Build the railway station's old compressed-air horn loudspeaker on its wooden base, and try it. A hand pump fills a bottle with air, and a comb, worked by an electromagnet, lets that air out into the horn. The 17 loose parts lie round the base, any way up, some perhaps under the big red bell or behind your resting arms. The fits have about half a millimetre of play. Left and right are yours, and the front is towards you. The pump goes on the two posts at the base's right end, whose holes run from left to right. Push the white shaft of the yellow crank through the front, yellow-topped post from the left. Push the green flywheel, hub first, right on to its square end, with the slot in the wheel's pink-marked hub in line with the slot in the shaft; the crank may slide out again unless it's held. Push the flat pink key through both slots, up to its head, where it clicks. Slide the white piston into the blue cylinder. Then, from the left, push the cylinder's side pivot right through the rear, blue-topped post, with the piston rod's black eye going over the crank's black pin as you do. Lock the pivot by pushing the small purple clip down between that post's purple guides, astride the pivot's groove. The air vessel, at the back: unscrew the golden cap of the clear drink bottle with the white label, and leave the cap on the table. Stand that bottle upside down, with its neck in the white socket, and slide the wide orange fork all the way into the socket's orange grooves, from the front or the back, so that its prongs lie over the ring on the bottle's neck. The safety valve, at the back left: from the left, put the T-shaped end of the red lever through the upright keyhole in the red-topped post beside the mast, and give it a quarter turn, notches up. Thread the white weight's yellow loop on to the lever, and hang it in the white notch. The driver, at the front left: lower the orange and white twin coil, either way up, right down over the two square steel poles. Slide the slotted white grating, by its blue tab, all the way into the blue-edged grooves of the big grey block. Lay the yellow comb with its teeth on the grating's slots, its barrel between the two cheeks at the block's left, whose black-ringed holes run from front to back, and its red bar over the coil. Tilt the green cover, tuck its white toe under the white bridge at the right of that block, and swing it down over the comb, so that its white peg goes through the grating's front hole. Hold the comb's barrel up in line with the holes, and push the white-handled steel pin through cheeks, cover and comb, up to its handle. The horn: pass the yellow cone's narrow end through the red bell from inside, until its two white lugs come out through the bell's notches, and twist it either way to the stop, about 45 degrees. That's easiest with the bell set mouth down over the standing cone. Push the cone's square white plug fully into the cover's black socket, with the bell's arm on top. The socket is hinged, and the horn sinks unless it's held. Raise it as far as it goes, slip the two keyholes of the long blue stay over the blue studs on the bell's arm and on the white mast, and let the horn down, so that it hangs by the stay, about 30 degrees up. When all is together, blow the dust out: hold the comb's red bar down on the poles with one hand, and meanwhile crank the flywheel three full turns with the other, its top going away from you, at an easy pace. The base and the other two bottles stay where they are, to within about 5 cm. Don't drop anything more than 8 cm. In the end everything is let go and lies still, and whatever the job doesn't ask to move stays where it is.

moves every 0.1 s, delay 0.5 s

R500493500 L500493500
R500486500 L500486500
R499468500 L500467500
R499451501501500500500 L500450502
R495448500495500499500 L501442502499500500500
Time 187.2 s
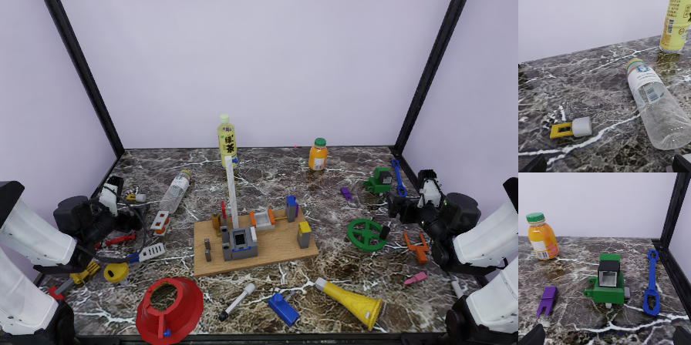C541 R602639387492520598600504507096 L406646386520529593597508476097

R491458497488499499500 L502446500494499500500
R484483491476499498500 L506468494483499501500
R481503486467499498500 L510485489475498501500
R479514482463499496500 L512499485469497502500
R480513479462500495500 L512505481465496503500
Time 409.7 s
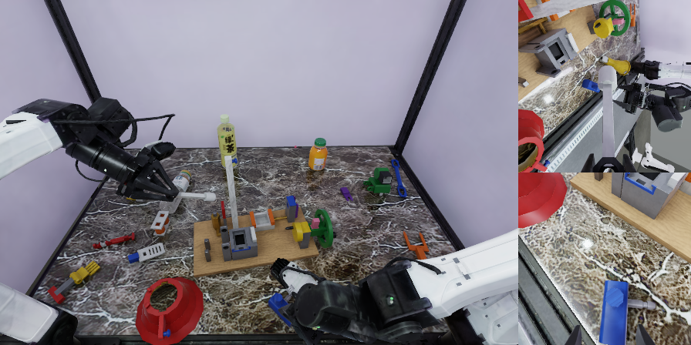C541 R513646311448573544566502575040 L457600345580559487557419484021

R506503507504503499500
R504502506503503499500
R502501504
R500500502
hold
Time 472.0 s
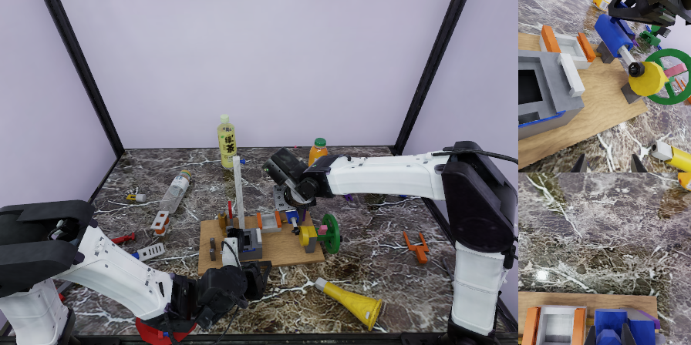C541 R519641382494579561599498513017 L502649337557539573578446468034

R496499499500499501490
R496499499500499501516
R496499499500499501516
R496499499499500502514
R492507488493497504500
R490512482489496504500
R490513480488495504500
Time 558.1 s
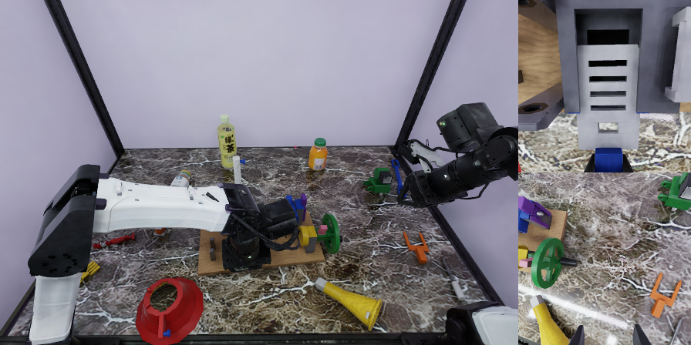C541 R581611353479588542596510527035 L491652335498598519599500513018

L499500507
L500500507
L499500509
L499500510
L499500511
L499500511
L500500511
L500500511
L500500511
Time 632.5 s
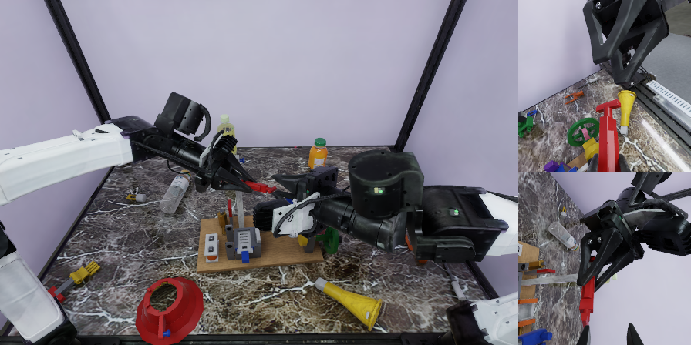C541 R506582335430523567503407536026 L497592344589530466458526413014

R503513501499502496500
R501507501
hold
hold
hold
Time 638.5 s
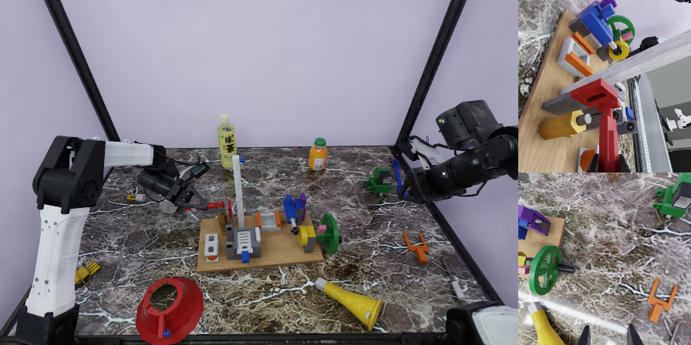C541 R580611355480587545596509526026 L463641374590528466506416446014

hold
hold
L501503500
L502506500501499500490
L503508500
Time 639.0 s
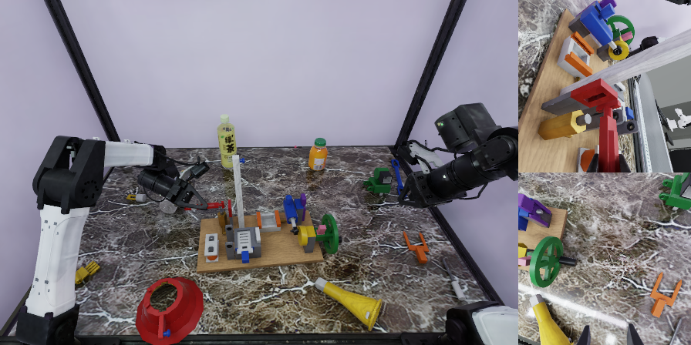C541 R580612353479588542596509528026 L463641374590528466506416446014

L504511500
L505511499500498500490
L505511499
L504508499
L503502501
L502500501
hold
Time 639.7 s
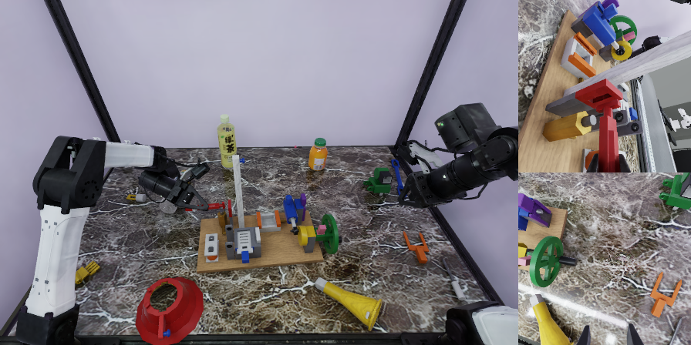C541 R580612353479588542596509528026 L464642374590529467506417444014

hold
L501499499
L501499498
L501498498
L501496499
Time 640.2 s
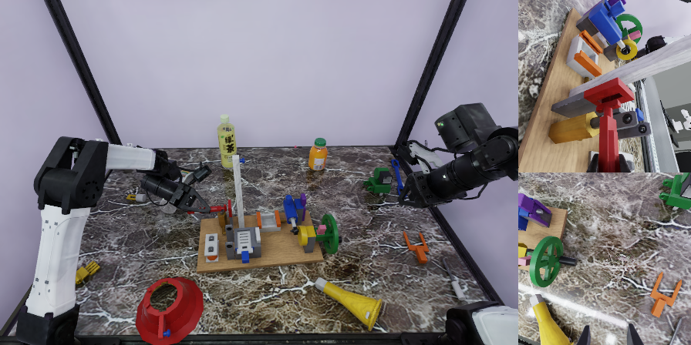C541 R580612353479588542596509528026 L465645375590529468507417444014

L501497500
L500496500
L500497500
L500497500
L499497500
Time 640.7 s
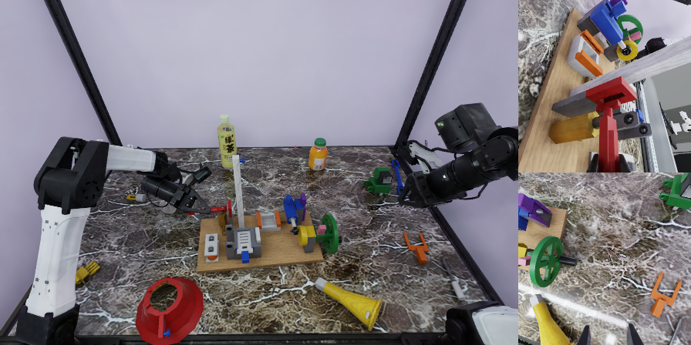C541 R580612353479588542596509528026 L465645374591528468507416446014

L499497500
hold
hold
hold
hold
L500502498
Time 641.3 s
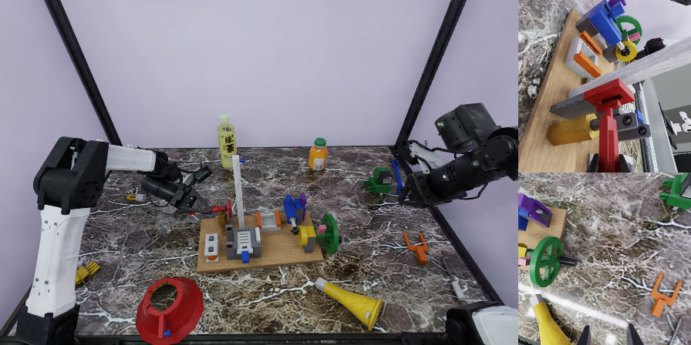C541 R580612353479588542596509528026 L465645374591528468506417445014

L501502496
L501502497
L501501499
hold
hold
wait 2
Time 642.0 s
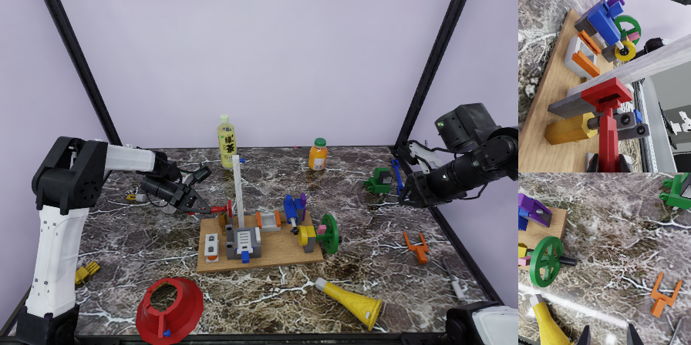C541 R580612353479588542596509528026 L465645373591528468507416446014

hold
hold
hold
hold
L499501501500499500490
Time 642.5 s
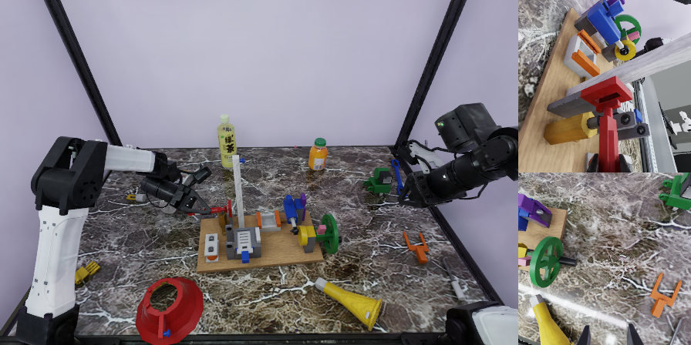C541 R580612353479588542596509528026 L465645373591528468507417445014

L497501502501497499490
L497500502501496498490
L498500503501494497490
L501499504501496497490
L504498504501497497490
L504497505501498496490
L502498503500499497490
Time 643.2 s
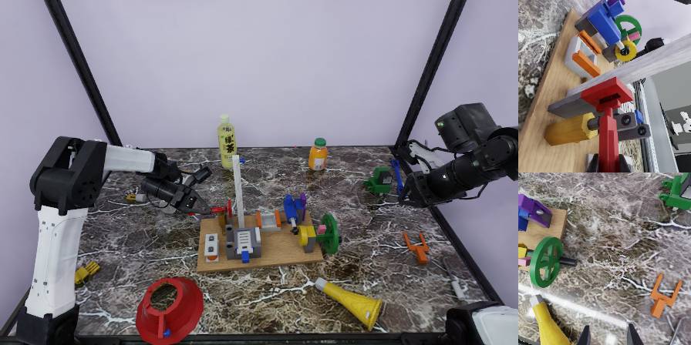C541 R580612353479588542596509528026 L465645373591528469507417445014

L501497502500499497490
L501497502499499497490
L501497502499499497490
L501497501499499497490
L501497501499500497490
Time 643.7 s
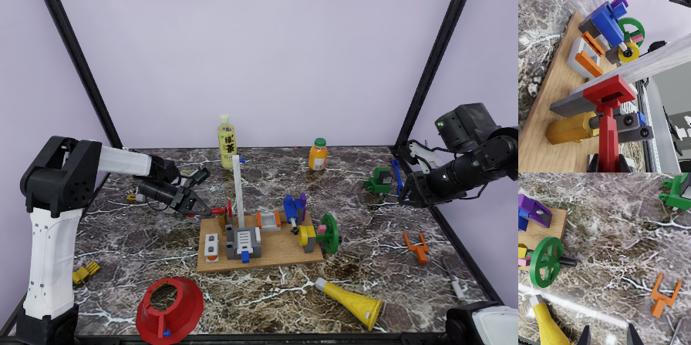C541 R580612353479588542596509528026 L465646373592529472509418444014

L500497500499500497490
L500498500
hold
hold
hold
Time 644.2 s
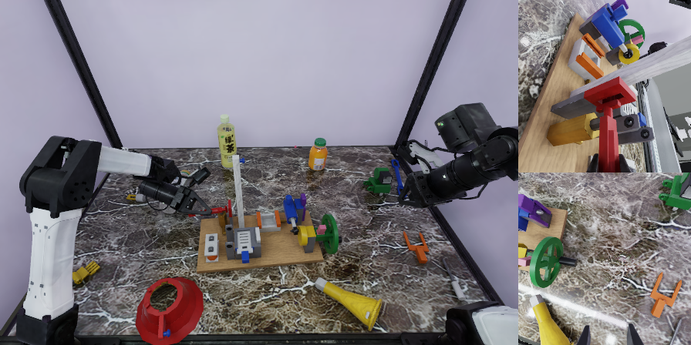C541 R580612353479588542596509528026 L465645373592528473509418444014

hold
L500502501
L500502501
L500503501
L500504500
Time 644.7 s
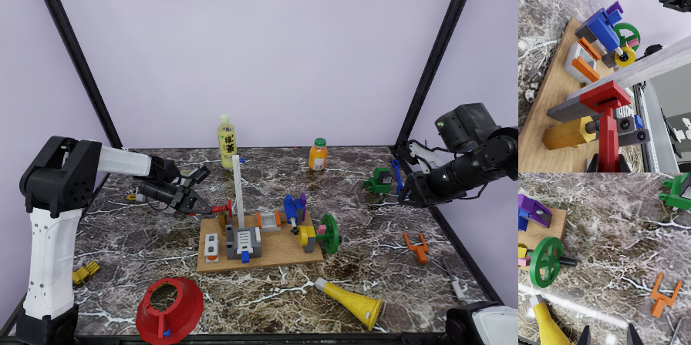C541 R580612353479588542596509528026 L466644373593526473507417444014

L500504500
L500504500
L500503500
hold
hold
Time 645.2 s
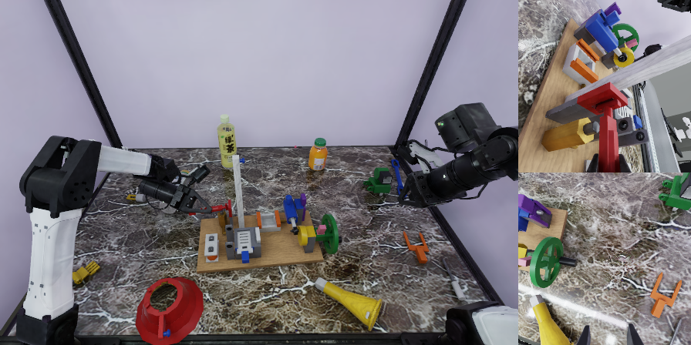C541 R580612353479588542596509528026 L466644374593526473506418443014

hold
L498500501500501501490
L496500502500502502490
L497501501500504504490
L498503497499507505490
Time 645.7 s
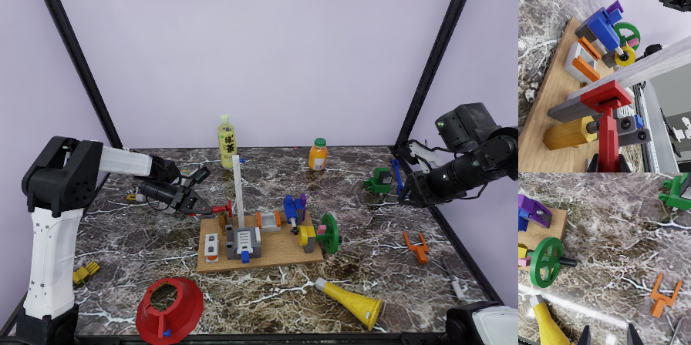C541 R580612353479588542596509528026 L466645374593526473506417444014

L499503495500506505490
L499504495500505505490
L498504495501503504490
L498504496501502504490
L498505496501502504490
L498506496501502504490
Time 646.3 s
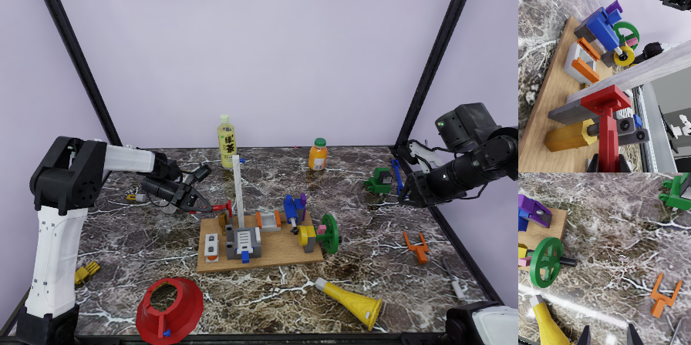C541 R580612353479588542596509528026 L466644375592526469506417445014

L499505496501502503490
L499503497
L500502497
hold
hold
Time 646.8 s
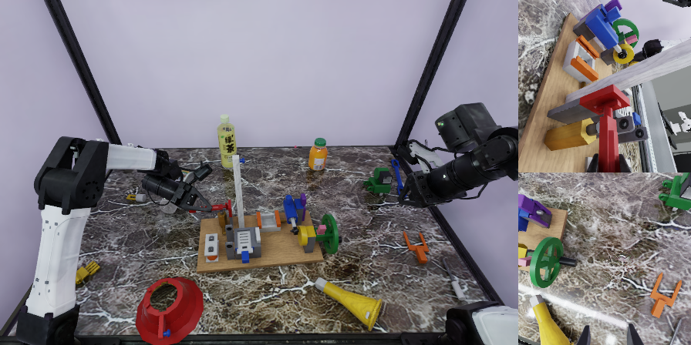C541 R580612353479588542596509528026 L466644375591527468505417445014

hold
hold
hold
L502499501
L503499502
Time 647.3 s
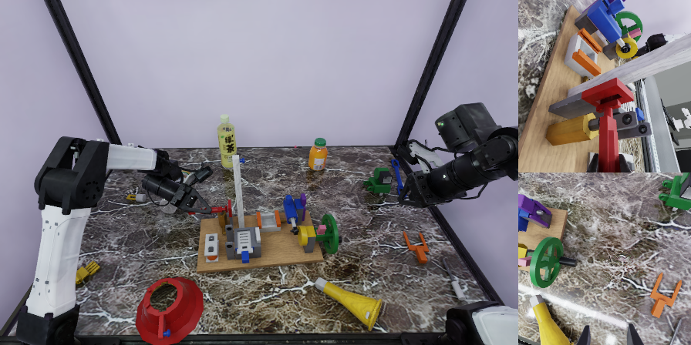C541 R580612353479588542596509528026 L465645374589530467507417444014

L505499502501501499490
L505499503
L506499504
L506499504502501499490
L508499505
L509499505502502499490
L509500505502501499490
L509500505503501498490
L508499503503501498490
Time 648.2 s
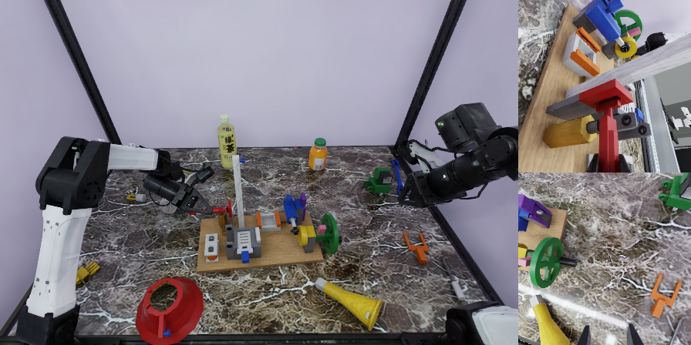C541 R580612353479588542596509528026 L466645373589530466506417444014

L508499503503501498490
L508500503503501498490
L508499503502501498490
L507499502502501498490
L507499502502501498490
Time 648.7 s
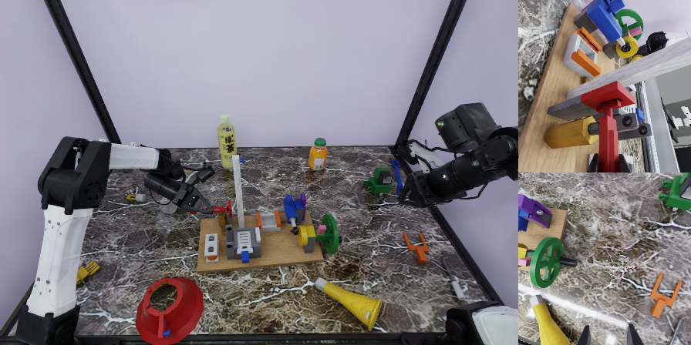C541 R580612353479588542596509528026 L466645374589531465507417444014

L507499502502501498490
L507499502502501498490
L507499502502501498490
L507499502502501498490
L507499502502501498490
L504499502502500498490
L501499502501499498490
L499499501
L497499500500498498490
L498499501
L498498502501498498490
L501498502
L503498501502500498490
L505499501
L506499501503501498490
L506499502503501498490
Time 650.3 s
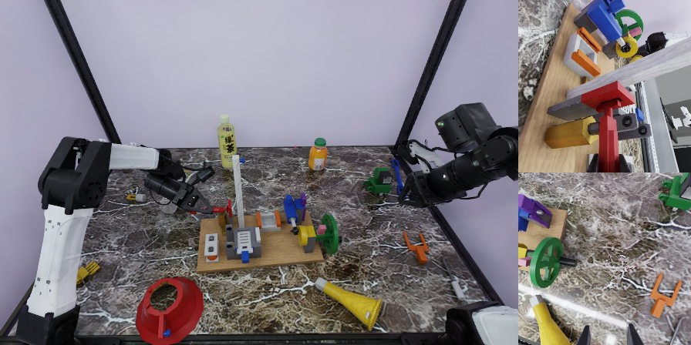C541 R580612353479588542596509528026 L466645374589530465507417445014

L506499502503501498490
L506499502503501498490
L506499502503501498490
L506499502503501498490
L506499502503501498490
L506499502503501498490
L505499502502501498490
L505499502502501498490
L505499502502501498490
L505499502503501498490
L505499502503501498490
L506499502503501498490
L506499501504500498490
L506499501504500498490
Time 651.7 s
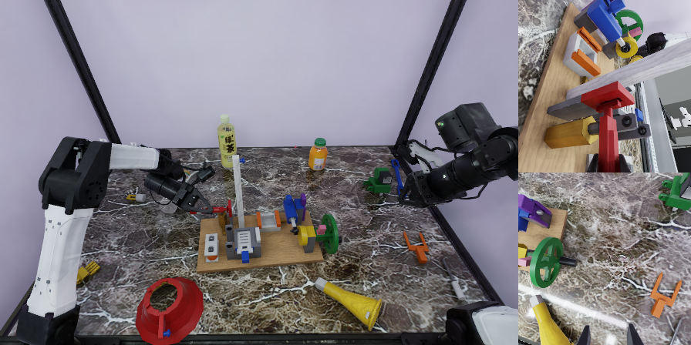C541 R580612353479588542596509528026 L466645374589530465507417445014

L506499501505500498490
L506499501507499499490
L506499501506499499490
L506499502505499499490
L505499503503499499490
L504499504501499498490
L504499504500500498490
L504499504499500498490
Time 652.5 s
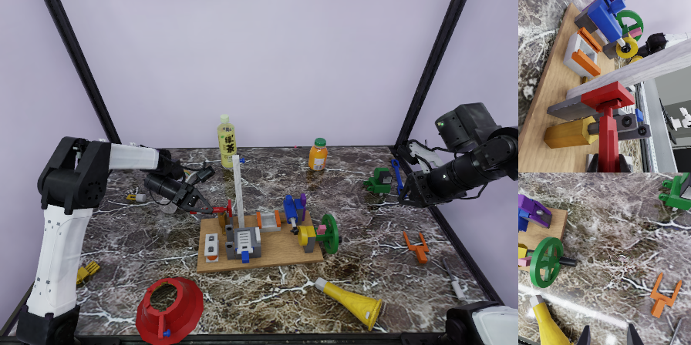C541 R580612353479588542596509528026 L466645374589531466507417445014

L504499504
L504499503
L505500502503500497490
L506500502504500497490
L506500502505500497490
